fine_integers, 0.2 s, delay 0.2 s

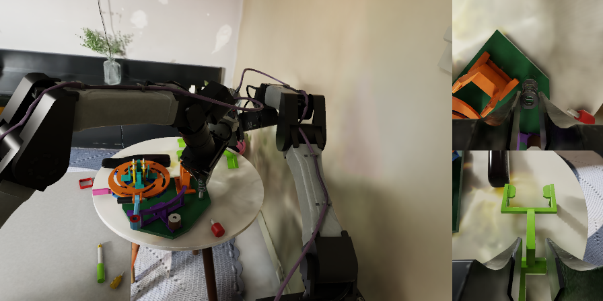R 533 -213 58, 11 95 -29, 99 -11 1, 27. L 330 -146 76, 40 -35 -85, -69 -72 -3, 21. Camera -269 -20 560, 80 -24 -55, -21 -97 11
53315,-21262,5761,-15116,-13601,-11323,2709,32962,-14637,7607,26494,-10785,7736,2068

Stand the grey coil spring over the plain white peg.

53325,-21268,5839,-15129,-13609,-11310,2752,32854,-14509,7254,26571,-10795,7631,0
